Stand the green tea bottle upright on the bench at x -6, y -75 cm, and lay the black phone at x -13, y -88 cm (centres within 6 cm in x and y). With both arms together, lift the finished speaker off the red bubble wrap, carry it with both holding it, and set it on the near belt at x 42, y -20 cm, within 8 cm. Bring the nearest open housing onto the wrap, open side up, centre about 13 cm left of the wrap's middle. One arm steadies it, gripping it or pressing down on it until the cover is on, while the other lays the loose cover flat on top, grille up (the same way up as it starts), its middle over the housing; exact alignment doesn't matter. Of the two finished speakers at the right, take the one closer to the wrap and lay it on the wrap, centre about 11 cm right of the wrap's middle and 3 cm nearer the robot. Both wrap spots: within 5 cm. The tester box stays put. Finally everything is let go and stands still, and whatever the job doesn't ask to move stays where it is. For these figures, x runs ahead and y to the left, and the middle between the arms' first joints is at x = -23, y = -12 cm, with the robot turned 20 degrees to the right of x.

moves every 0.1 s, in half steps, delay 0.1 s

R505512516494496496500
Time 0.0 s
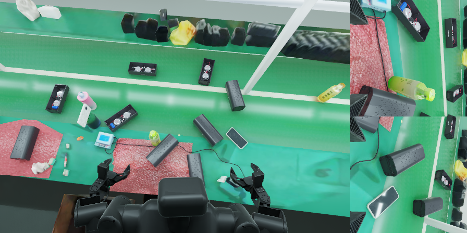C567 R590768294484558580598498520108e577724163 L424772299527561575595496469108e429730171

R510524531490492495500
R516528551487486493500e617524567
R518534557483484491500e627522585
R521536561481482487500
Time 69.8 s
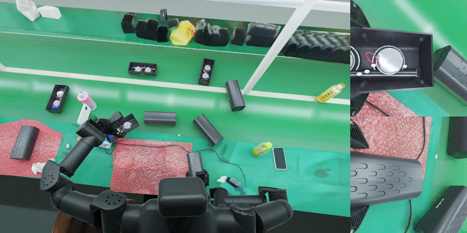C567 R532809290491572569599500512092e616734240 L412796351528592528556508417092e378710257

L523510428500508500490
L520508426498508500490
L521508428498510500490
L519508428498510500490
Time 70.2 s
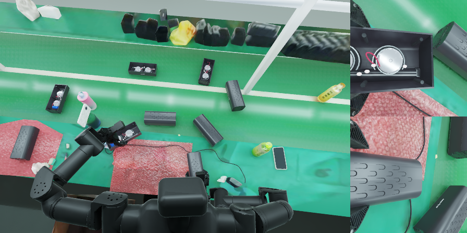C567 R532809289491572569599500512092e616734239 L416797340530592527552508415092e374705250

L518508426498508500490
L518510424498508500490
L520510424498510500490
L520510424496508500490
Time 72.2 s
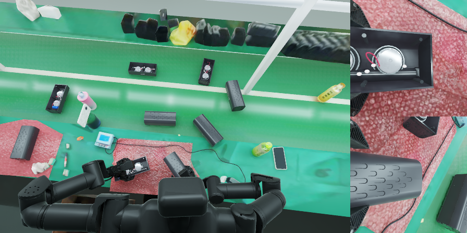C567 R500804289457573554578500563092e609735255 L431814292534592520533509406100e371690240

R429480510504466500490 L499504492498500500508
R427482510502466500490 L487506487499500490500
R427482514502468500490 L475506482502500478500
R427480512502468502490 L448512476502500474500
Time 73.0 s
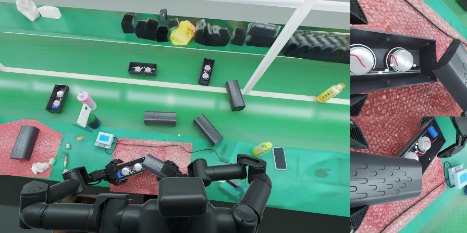C567 R472799290437572528540499592092e593732276 L421814288564573525533503406109e371694238

R429482510502466500490 L444516474504500470500
R429480511504466502490 L454514477504500476500
R429482513504468500490 L464516481503500482500
R430486507504468500490 L481512487499500492460
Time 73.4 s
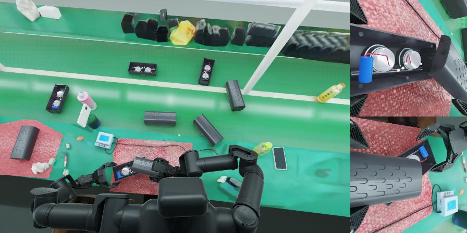C567 R458796290432572512516499599092e582728286 L413815285577558527532501405109e373707237

R429484510504466500490 L491510491498498500460
R430486507502466500490 L496504494498498500463
R429482510504468500490 L497502492498500500477
R428486508504468500490 L497504492500500500477
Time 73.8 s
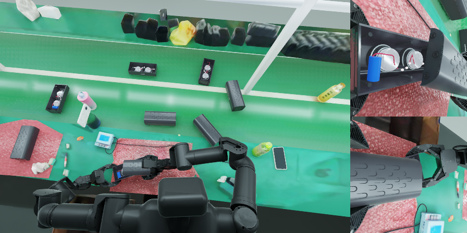C567 R444793291431572496492498600092e569722293 L412816285577557527533500406091e373710236

R428486506502466500490 L500504494500500500476
R435508509502470500490 L500502494
R445524510504476500490 L500502494
R468526502502486500490 L500502496
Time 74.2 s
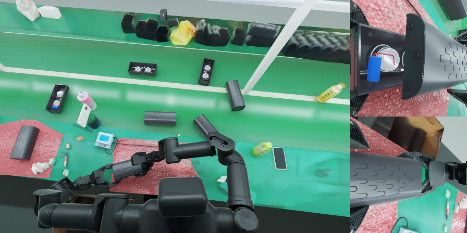C567 R431794291433572481470497595092e557719296 L412816285577557528533501406091e374711236

R484526501500494500490e481522489 L500502496
R494530500e491530485 L500502496
R494530496 L500502496
R492522497
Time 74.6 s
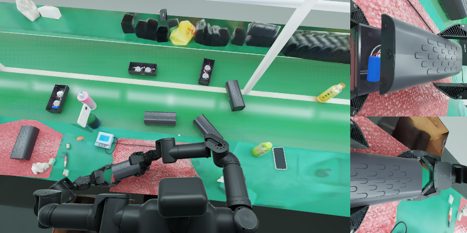C567 R430798292434572480468497595092e552721294 L412816285577557528533501406091e374711236

R494520496500498500490
R498518494
R498514496e499520488
R498512496e501522488
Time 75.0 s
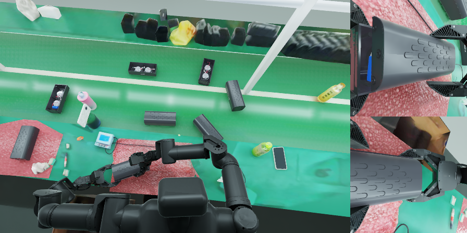C567 R429802292434572479467496594092e551724293 L412816285577557527533501406091e374711236

R496510498
R500510502
R498510500
R498506498
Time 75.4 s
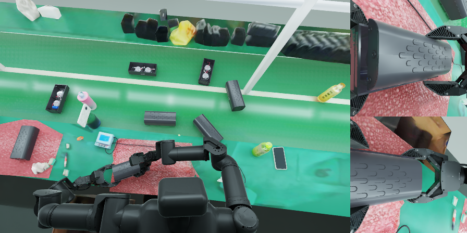C567 R429804292434572479467497594092e551726291 L412816285577557527533501406091e374711236

R498504498500500500516
R498500496500500500516e502510494
R498500496500498500514e502510494
R498498496498500502508
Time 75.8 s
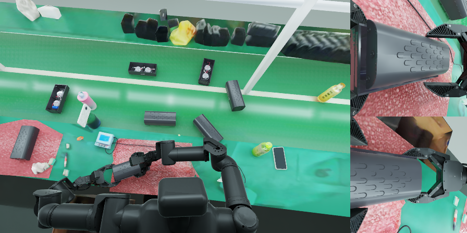C567 R429805291434572479467497594105e551727291 L412816285577557527533501406091e374711236

hold
hold
hold
hold
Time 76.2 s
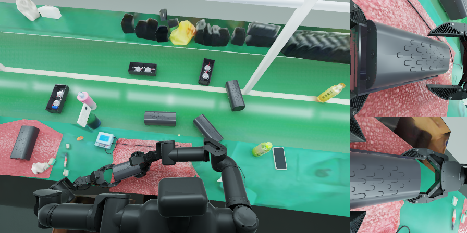C567 R429805291433572479467497594107e551728290 L412816285577557527533501406091e374711236

hold
hold
hold
hold
R506482502 L500502500498500500517
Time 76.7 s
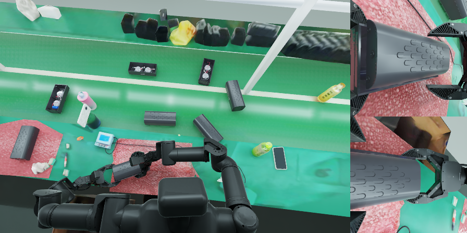C567 R429805291433571479467497594107e552728291 L412816285577557527533501406091e374711236

R514462503 L500502500498500500517
R527448514502504500500 L500502500500500500515
R540446523502508498500 L503494508502500500508
R552460530500512498500 L488484503
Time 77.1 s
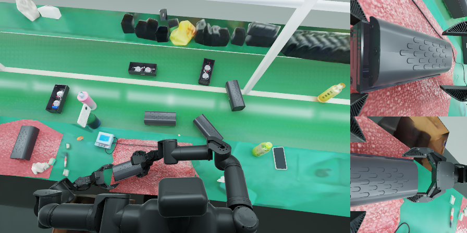C567 R435797293434572481470498595107e558725292 L412817283577558526533499406108e373710236

R557474534500516498500 L472476496
R563490535500518496500 L457468489
R563494533498518496500 L453464484
R565496535498518496500 L455454485
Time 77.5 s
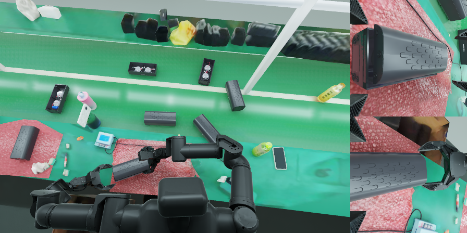C567 R447794299434574488481499598107e569723292 L406810282577557527533500406108e372706236

R565498533500518496500 L461450485
R563498531498518496500e553504484 L469446488
R563498531498518496500e551504482 L477444490
R563498533498520496500 L486452495
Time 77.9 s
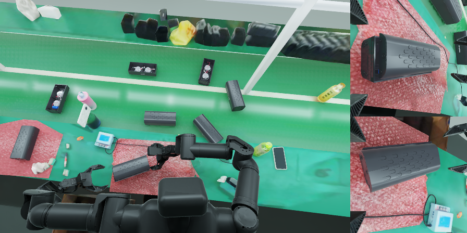C567 R460794306435576496494501600107e580722290 L399800280577558527533500406108e371699236

R565498531498520496500 L490464495
R565498531498518496500 L498482496
R565498531498518496500 L500494498
R563498533500520496500
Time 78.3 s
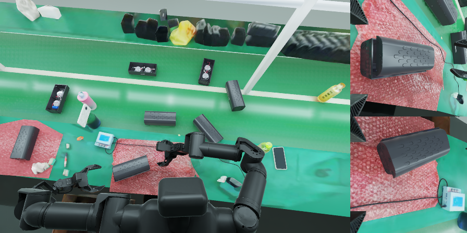C567 R473793313437578503508502600107e589722286 L398795279577558527533500406108e370694237

R563498533500520496500
R565498531498518496500
R565500533498518496500
R565500535498520496500
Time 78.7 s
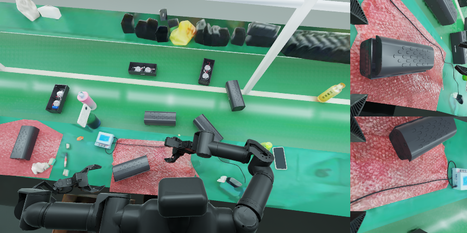C567 R486793319441580511521503598107e597720283 L398795279577558527533500406108e370694237

R565500533498520496500
R565498533500518496500
R565498533500518496500
R565498533498518496500
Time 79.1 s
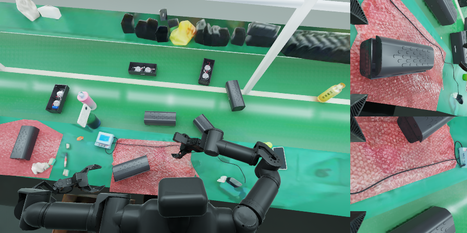C567 R499793326445581517534503594107e604718279 L398795279577558527533500406108e370693237

R565500533498520496500
R567500535500520496500
R567500533498520496500e527478486
R567500535498520496500e523476488
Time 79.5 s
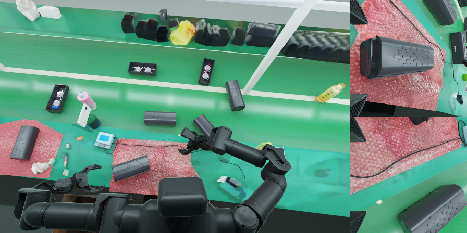C567 R512793332449583523546504588107e609715275 L398795279577558527533500406108e370693237

R567498539500518496500
R567498535500518496500
R567498537500520496500
R567496537500520494500
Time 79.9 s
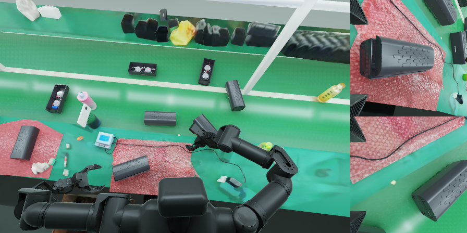C567 R523793338454585528556503583107e613712272 L398795279577558527533500406108e370693237

R567498537498520494500
R565496537498520496500
R567496537500520496500
R567496537500520496500
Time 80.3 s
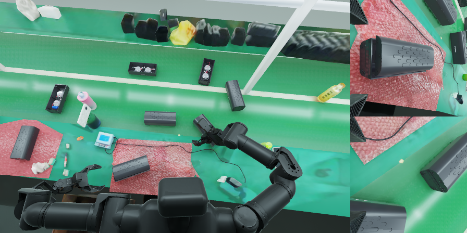C567 R536793344461586532567502574107e615710270 L398795279577558527533500406108e370693237

R561498533500518496500
R542498525500512498500
R533498517500510498500
R531496518500510498500
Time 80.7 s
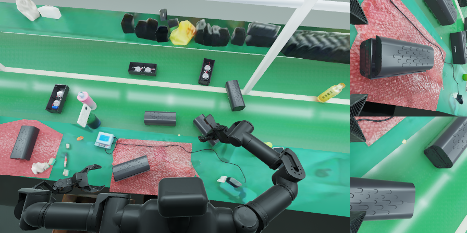C567 R547793350467588535575501566107e617709269 L398795279577558527533500406108e370693237

R531496518500508498500
R525496516500506498500
R519498513500506498500
R515498511
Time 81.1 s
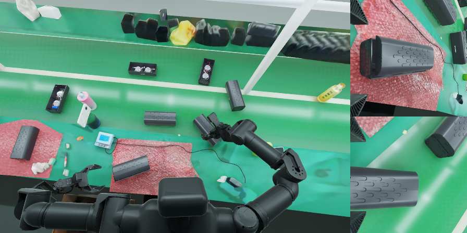C567 R553793352470588537578500563107e617708269 L398795279577558527533500406108e370693237

R513498509500504500500
R513496509
R511496509500504500500
R511496507
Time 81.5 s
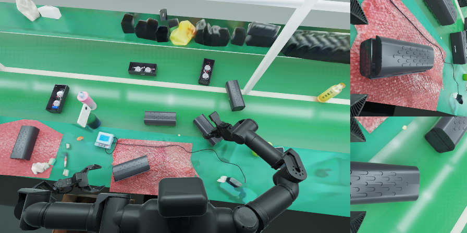C567 R555793353471588537579501561107e617708269 L398795279577558527533500406108e370693237

R511498507500504498500
R509498507
R502498506
R496496504
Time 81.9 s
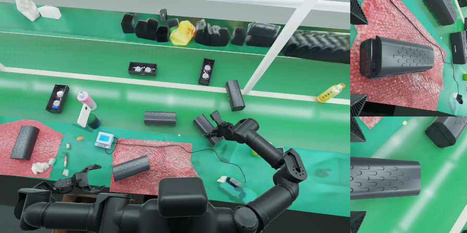C567 R557793354473589537580500559107e617708269 L398795279577558527533500406108e370693237

R496498502
R496498502
R496498502
R496498502
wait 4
R498518502
R496538504502502502500
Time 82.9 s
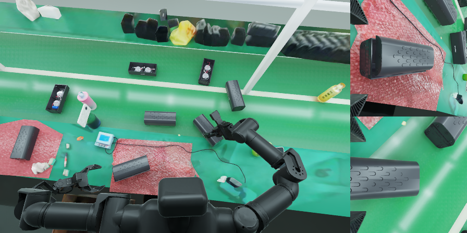C567 R556793355472588538580499559107e616709269 L398795279577558527533500406108e370693237

R492560503
R494566498
R494548498
R496540498
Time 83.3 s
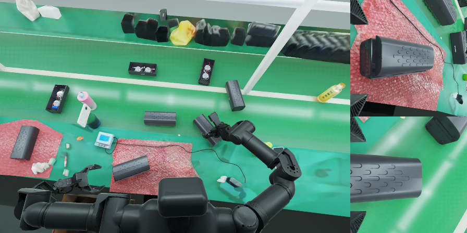C567 R555803356472588539581500559107e614713270 L398795279577558527533500406108e370693237

R494536502
R494536500
R496530500
R498522498
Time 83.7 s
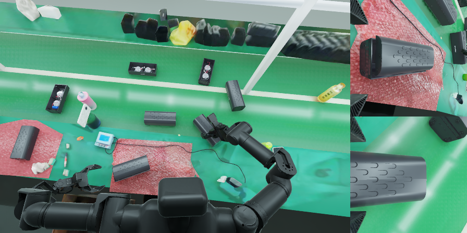C567 R554809358472588539581500559107e612715271 L398795279577558527533500406108e370693237

R498520498
R498518498
R498516498
R498516498
